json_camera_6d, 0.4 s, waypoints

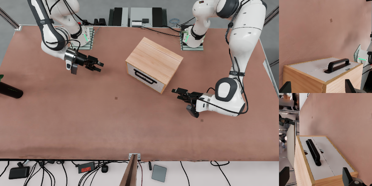R -252 -168 905, 87 34 35, -44 23 87, 89. L 226 5 854, -68 -20 70, -56 -47 -68, 88. Camera 1052, 1 -32 -95
{"right": {"position": [-0.252, -0.168, 0.905], "rotation": [-0.213, 0.913, -0.349, -0.440, 0.230, 0.868], "gripper": 0.089}, "left": {"position": [0.226, 0.005, 0.854], "rotation": [-0.464, 0.861, -0.209, -0.562, -0.469, -0.681], "gripper": 0.088}}

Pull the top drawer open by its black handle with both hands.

{"right": {"position": [-0.100, -0.154, 0.984], "rotation": [-0.298, 0.905, -0.303, -0.007, 0.315, 0.949], "gripper": 0.089}, "left": {"position": [0.121, -0.023, 0.928], "rotation": [-0.610, 0.750, -0.256, -0.199, -0.457, -0.867], "gripper": 0.089}}
